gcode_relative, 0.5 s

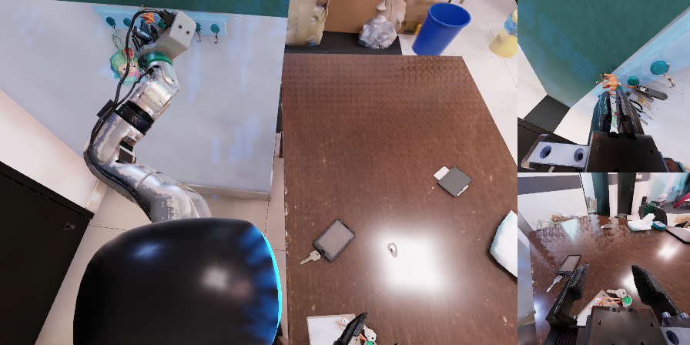R 309 -109 111, 79 59 -14, 58 -80 -15, 71. L -55 586 349, -14 99 9, 58 15 -80, 10. Camera 84 -14 711, 9 46 -89, 98 -19 0

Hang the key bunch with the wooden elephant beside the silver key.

T2 G91 G1 X2.4 Y3.3 Z-3.9 A0.0 B0.0 C0.0 S2.8
